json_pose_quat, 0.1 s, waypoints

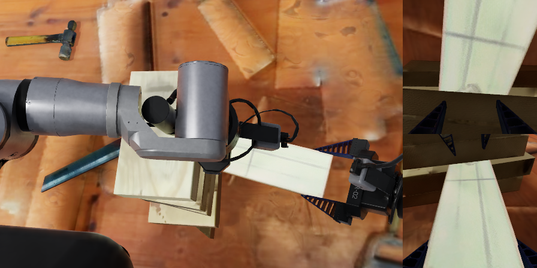R 297 -238 99, 23 92 -32, 97 -24 -1, 89. L 340 -63 138, 11 5 -99, -99 4 -11, 56. Camera 145 -209 891, 27 23 -94, 7 -97 -22
{"right": {"position": [0.297, -0.238, 0.099], "rotation": [0.363, -0.642, -0.496, -0.458], "gripper": 0.089}, "left": {"position": [0.340, -0.063, 0.138], "rotation": [0.057, -0.691, 0.720, -0.020], "gripper": 0.056}}

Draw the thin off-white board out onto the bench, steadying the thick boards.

{"right": {"position": [0.298, -0.260, 0.097], "rotation": [0.361, -0.643, -0.496, -0.459], "gripper": 0.048}, "left": {"position": [0.339, -0.064, 0.138], "rotation": [0.060, -0.691, 0.720, -0.018], "gripper": 0.055}}
